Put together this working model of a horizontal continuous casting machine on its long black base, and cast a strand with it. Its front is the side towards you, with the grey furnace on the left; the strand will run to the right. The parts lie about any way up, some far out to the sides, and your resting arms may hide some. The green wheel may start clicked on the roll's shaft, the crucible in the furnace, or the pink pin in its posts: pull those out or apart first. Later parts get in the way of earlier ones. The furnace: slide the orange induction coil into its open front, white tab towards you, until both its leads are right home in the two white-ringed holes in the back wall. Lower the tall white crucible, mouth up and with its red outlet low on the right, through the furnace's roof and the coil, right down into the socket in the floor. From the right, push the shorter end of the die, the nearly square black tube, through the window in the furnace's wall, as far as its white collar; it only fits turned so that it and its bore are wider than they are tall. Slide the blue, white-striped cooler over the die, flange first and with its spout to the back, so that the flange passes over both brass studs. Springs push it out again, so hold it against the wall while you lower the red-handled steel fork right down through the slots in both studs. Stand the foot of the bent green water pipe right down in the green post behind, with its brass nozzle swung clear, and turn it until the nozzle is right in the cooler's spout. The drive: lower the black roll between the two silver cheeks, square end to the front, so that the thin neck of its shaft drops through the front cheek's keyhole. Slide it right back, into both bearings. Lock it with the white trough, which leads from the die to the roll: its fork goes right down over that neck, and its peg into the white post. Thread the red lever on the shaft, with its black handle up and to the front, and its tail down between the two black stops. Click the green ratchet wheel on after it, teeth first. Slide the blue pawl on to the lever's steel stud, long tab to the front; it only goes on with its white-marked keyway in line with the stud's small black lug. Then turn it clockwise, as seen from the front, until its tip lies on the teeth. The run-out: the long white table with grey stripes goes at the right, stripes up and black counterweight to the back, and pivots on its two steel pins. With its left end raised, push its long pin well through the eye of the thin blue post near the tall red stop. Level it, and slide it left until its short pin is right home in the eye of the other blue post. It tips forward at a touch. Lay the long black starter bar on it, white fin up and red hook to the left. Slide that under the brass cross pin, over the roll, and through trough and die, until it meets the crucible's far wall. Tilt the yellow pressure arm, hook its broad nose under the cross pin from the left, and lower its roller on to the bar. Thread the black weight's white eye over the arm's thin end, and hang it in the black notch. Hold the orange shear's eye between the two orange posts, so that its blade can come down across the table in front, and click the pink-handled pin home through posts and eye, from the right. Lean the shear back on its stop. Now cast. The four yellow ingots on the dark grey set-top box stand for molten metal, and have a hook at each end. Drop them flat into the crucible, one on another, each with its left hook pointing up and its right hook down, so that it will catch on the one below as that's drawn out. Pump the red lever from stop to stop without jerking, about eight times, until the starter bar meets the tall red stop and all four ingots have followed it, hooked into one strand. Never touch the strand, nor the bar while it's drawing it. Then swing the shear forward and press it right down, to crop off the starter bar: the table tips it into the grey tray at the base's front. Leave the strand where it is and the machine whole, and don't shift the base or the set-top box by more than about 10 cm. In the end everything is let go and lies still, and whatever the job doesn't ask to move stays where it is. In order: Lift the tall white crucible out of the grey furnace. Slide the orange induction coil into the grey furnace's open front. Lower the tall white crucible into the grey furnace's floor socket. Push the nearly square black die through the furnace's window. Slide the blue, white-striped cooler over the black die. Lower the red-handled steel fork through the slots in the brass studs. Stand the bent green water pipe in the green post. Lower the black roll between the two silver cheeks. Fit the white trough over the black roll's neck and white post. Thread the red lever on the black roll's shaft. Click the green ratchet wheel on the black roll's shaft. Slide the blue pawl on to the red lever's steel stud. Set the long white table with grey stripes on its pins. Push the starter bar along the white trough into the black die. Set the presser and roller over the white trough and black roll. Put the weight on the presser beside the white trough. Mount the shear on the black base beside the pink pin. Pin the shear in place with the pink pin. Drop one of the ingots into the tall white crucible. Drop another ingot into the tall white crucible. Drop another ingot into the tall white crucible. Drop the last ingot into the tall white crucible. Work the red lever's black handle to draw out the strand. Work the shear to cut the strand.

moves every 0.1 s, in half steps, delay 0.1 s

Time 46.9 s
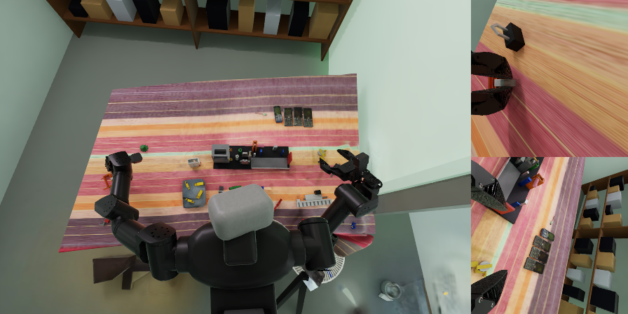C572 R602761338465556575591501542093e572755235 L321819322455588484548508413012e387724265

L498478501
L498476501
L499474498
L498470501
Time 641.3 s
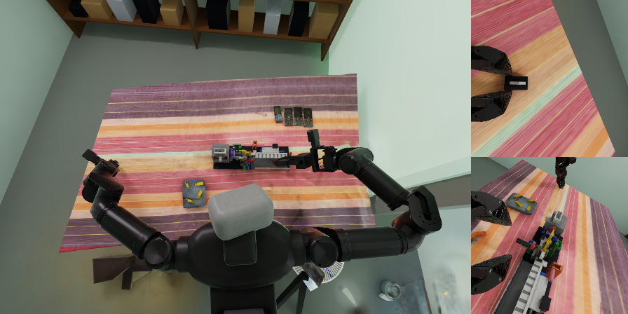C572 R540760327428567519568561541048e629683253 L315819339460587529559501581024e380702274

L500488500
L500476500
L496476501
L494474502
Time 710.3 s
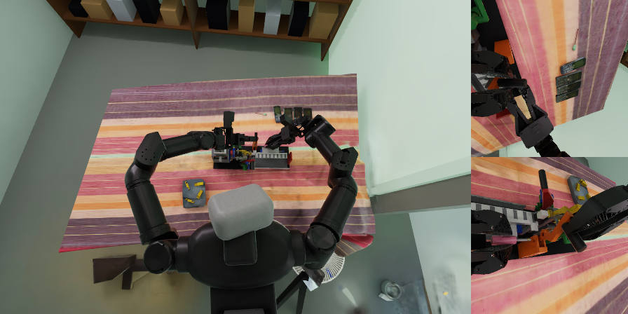C572 R535799360428568483501526597014e592711298 L523777363572564528570436467015e417689304

L499510506
L500512503
L500510503
L497512502
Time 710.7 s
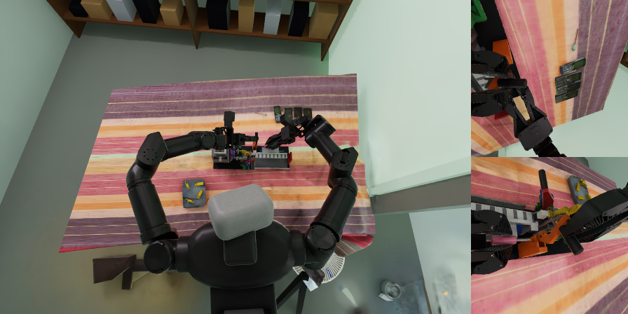C572 R535799360428568483501526597014e592711298 L523778364572564528570436467015e418690305

L498514501
L499516498
L500512500
L500512500
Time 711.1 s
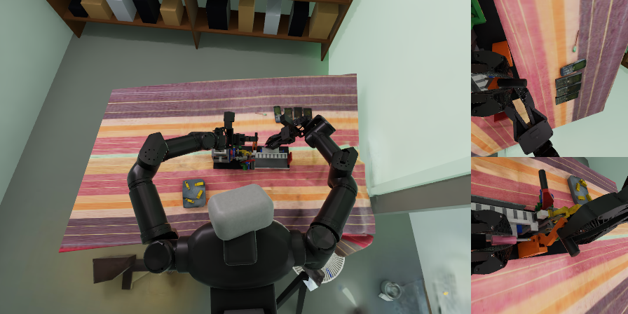C572 R535799360428568483501526597014e592711298 L523780364572564528570436467015e419690305

L498512501
L500514500
L498512501
L498508501
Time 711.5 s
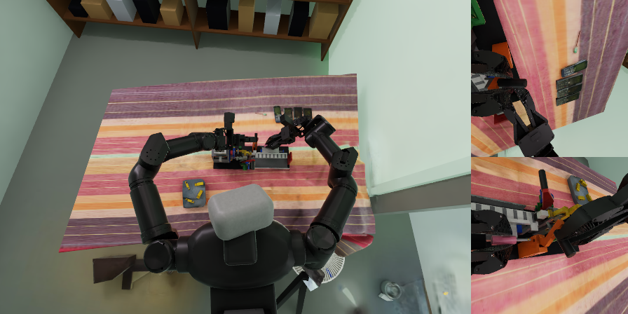C572 R535799360428568483501526597014e592711298 L523782365572564528570436468015e419692305

L500504500
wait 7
R496500501
R493500500
R493500500
R492500499
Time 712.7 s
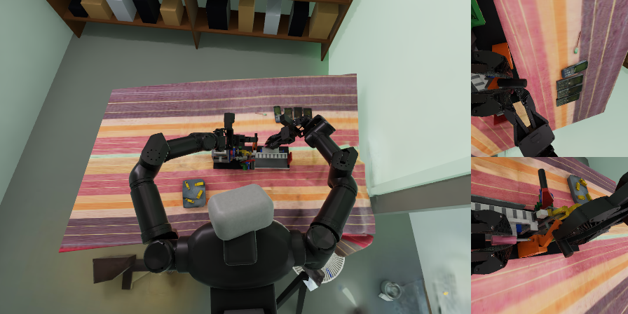C572 R534799360429568483502525597014e592711298 L523783365572564528570436468015e419692305

R490500500
R490498500
R490498500
R490500500
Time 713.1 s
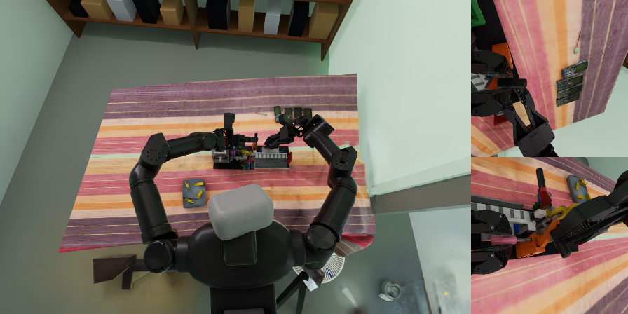C572 R533799360429568483502525597014e592711298 L523783365572564528570436468015e419692305

R490500500
R489500498
R489498498
R490498500
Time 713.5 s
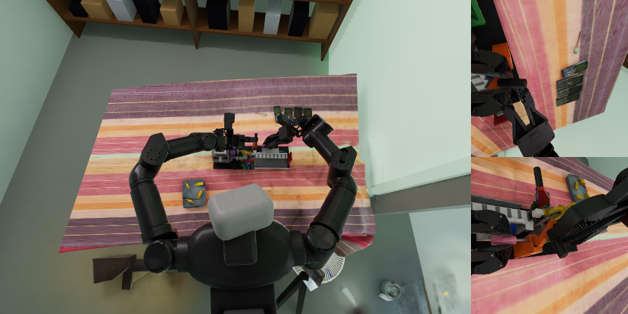C572 R532799360429568483502525597014e591711298 L523783365572564528570436468015e419692305

R493498500
R494500499
hold
hold
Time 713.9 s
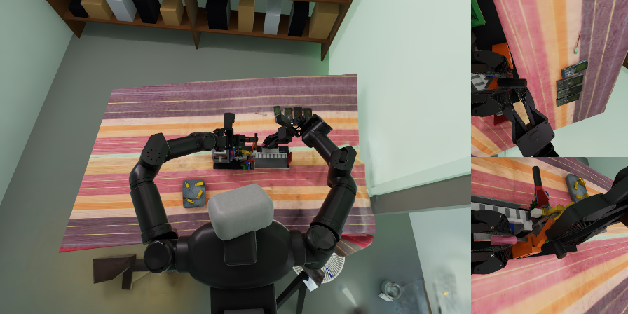C572 R531799360429568483502525597014e591711298 L523783365572564528570436468015e419692305

R493498500
R487498500
R487498500
R486498501
R487498500
R487498500
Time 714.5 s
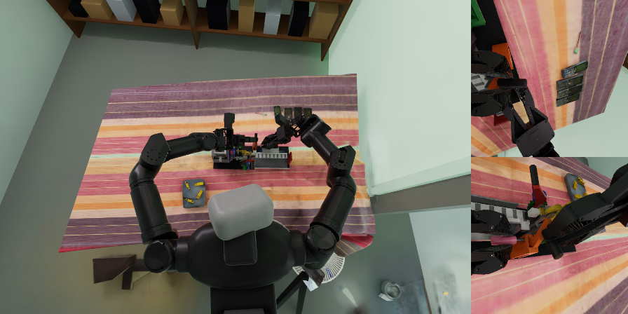C572 R529799360429568483502526597014e591711299 L523783365571564528570436468015e419692305

R490500500
R490500500
R489498498
R487498500
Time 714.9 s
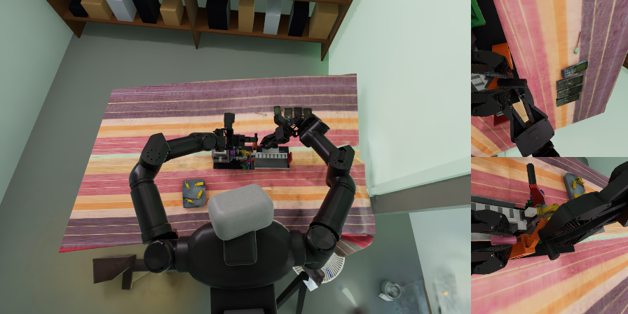C572 R527799360429568483502525597014e590711299 L523783365571564528570436468015e419692305

R490500500
R490500500
R490500500
R487500500
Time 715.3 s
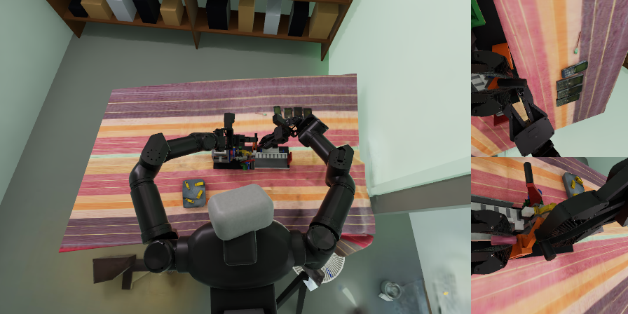C572 R526799360429568483502525597014e590711299 L523783365571564528570436468015e419692305

R490500500
R493500500
R493500500
R493500500
R493500500
R493500500
R493500500
R494500499
R494500499
R493500500
R493500500
R493500500
R493500500
R493500500
R493500500 L500502503493502500490
R494500499 L500504507486502501490
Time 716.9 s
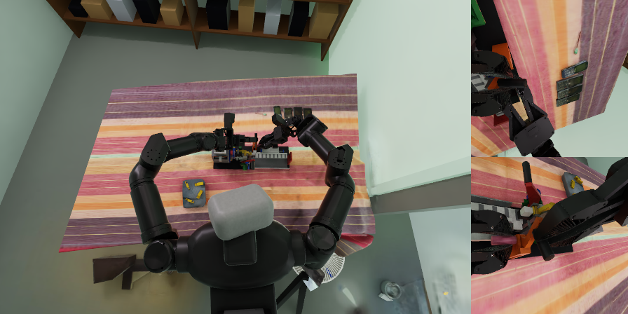C572 R525799360429568483502526597014e589711299 L523783365572564528570436468015e420692305

R494500499 L500504510483500501490
R493500500 L500504510486500501490
R493500500 L499502506491500502490
R493500500
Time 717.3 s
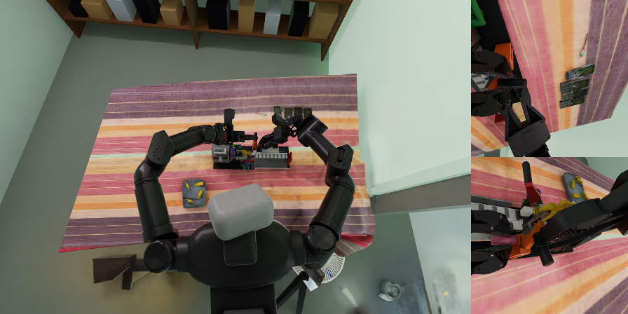C572 R525799360429568483502526597014e589711299 L523783366572567521570433474015e424692306

R493500500
R493500500
R493500500
R493500500
R493500500
R494500499
R493500500
R493500500
R494500499
R493500500
R493500500
R497500500
R500500500
R500500500500500500516 L500500500500500500516
R500500500500500500516 L500500500500500500516
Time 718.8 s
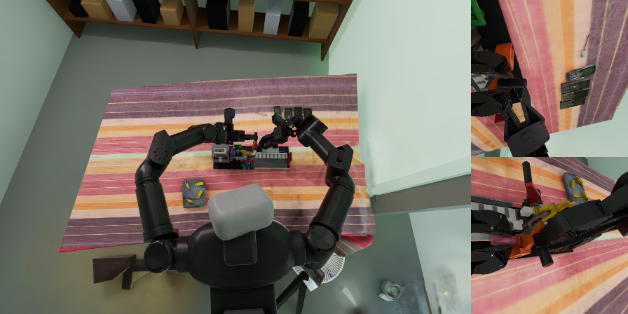C572 R525799360429568483502526597015e589711299 L523783366571567520570433475015e425692306

R500500500500500500514 L501500502500500500514
R500500500500500500506 L501502502502500499506
hold
hold
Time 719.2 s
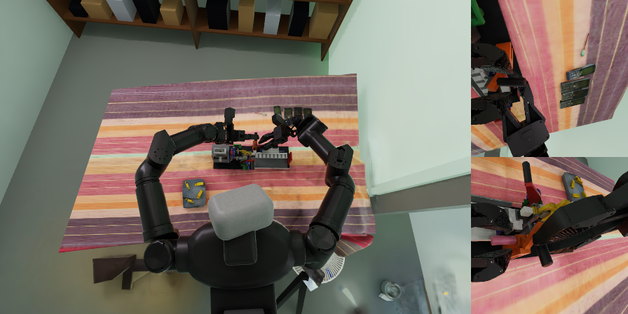C572 R525799360429568483502526597028e589711299 L523783366572567520570433475029e425692306

hold
hold
R506494501 L490494497
R512488503 L481484495
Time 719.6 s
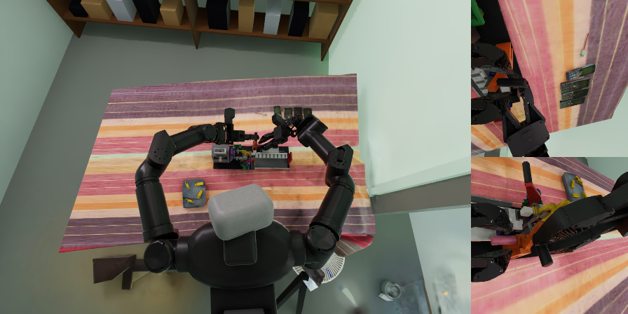C572 R525799360429568483502526597028e590710299 L523783366572567520570433475029e425692306

R518484504 L476478495
R515486503 L480478497
R515486503 L481480495
R517486502 L478482494500500503500
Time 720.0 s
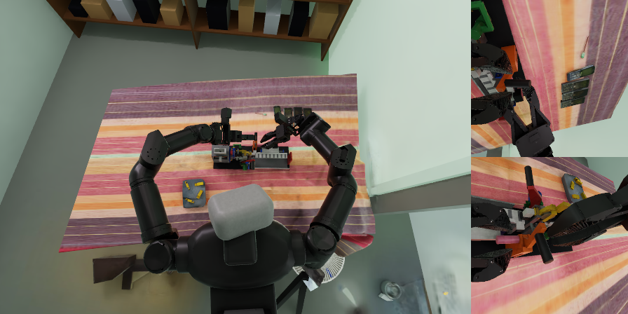C572 R528796361429568483502525597028e591709299 L519780365572567520570433475029e420689305

R518484504 L477482493
R517484502 L478480491500500503500
R517484502 L477482490
R517484502 L477482490500500503500e473492491
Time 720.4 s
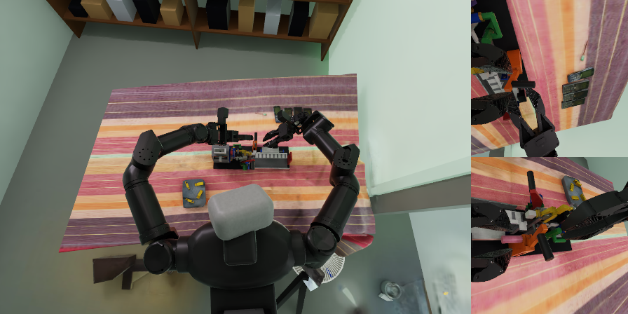C572 R531793362429568483502525597028e593707299 L514777363570568520571434475029e415686304

R517484502 L474484489
R511490502 L485486494
R506496501 L486490491498502504500
L482492486498502507500
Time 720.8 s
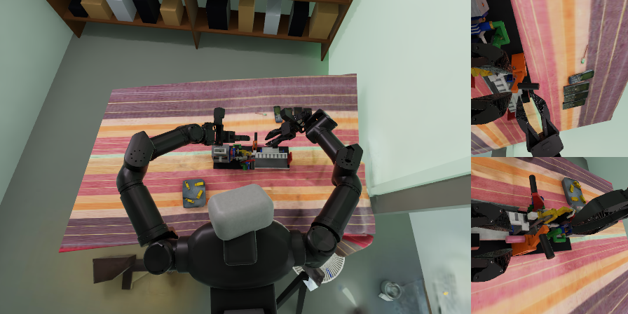C572 R534790363429568483502525597028e594706299 L510774361569569519572435475029e411684302

L476490485499502506500
L474492482499502506500
L474492482499502508500
L475492484499502508500
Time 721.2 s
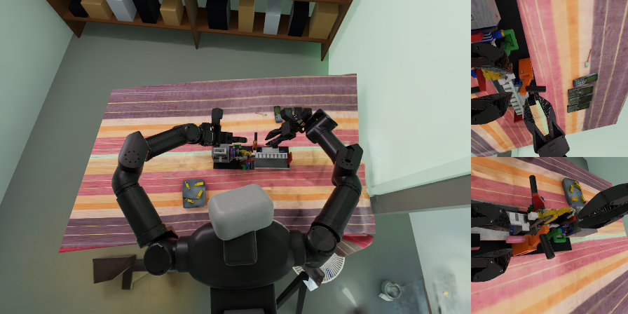C572 R534790363429568483502526597028e594706299 L506773358566573518574438475029e408682301

L477492483
L478492484498500504500
L476496485498502507500
L478494484499502506500
